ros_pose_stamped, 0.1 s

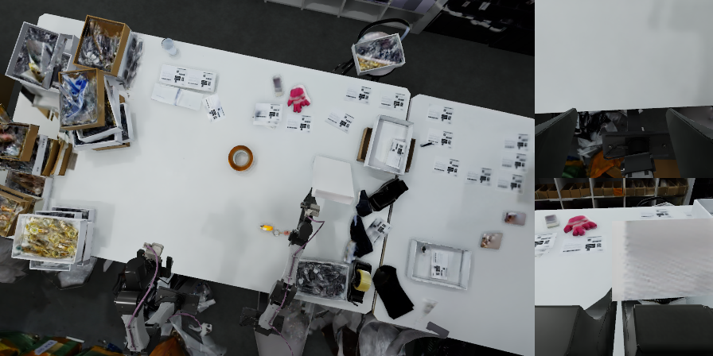R 722 -305 177, 99 -2 10, -2 -100 -1, 4. L 280 272 307, 48 -2 -88, -2 -100 1, 87. Camera 658 -103 1503, 5 2 -100, 23 -97 0
right_pose: {position: {x: 0.7216, y: -0.3048, z: 0.1774}, orientation: {x: 0.669, y: -0.010, z: 0.743, w: 0.005}}
right_gripper: {position: 0.0042}
left_pose: {position: {x: 0.2796, y: 0.2718, z: 0.3071}, orientation: {x: 0.968, y: -0.008, z: 0.249, w: 0.010}}
left_gripper: {position: 0.0870}

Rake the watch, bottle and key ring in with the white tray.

right_pose: {position: {x: 0.6848, y: -0.3021, z: 0.1909}, orientation: {x: 0.690, y: -0.010, z: 0.724, w: 0.005}}
right_gripper: {position: 0.0000}
left_pose: {position: {x: 0.2796, y: 0.2718, z: 0.3073}, orientation: {x: 0.968, y: -0.008, z: 0.249, w: 0.010}}
